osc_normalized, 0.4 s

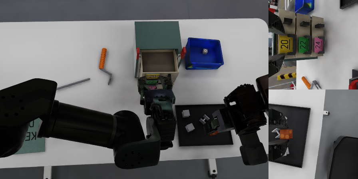R 351 -282 76, 0 0 -100, -19 98 0, 21. L 514 -84 140, 83 1 -56, -2 100 -1, 43. Camera 174 11 858, 38 -4 -92, -2 -100 4

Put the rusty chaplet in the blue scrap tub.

[0.001, -0.002, 0.039, 0.000, 0.000, 0.000, 1.00, 0.000, -0.001, -0.017, 0.009, 0.010, 0.004, 0.33]
